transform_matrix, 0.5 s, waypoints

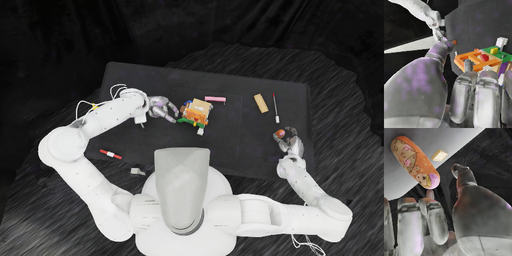R 391 -476 88, 70 37 -61, -48 88 -1, 58, tips -53 -63 201, -50 -132 202, -24 -78 98, -3 -82 92, 18 -87 80. L 403 65 268, -54 -63 -56, 77 -10 -64, 36, tips -47 71 198, -46 115 198, -25 75 101, -5 78 96, 15 80 86. Camera 42 -27 1288, 30 1 -96, 2 -100 -1
right matrix: -0.532 -0.483 0.696 0.391 -0.306 0.876 0.374 -0.476 -0.790 -0.014 -0.613 0.088; gripper: 0.058; thumb: -0.053 -0.063 0.201; index: -0.050 -0.132 0.202; middle: -0.024 -0.078 0.098; ring: -0.003 -0.082 0.092; little: 0.018 -0.087 0.080
left matrix: -0.348 0.766 -0.540 0.403 0.769 -0.096 -0.632 0.065 -0.536 -0.636 -0.555 0.268; gripper: 0.036; thumb: -0.047 0.071 0.198; index: -0.046 0.115 0.198; middle: -0.025 0.075 0.101; ring: -0.005 0.078 0.096; little: 0.015 0.080 0.086

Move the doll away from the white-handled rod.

right matrix: -0.578 -0.432 0.692 0.370 -0.280 0.902 0.329 -0.496 -0.766 -0.003 -0.642 0.072; gripper: 0.061; thumb: -0.052 -0.063 0.201
left gripper: 0.038; thumb: -0.046 0.071 0.198; little: 0.015 0.081 0.086
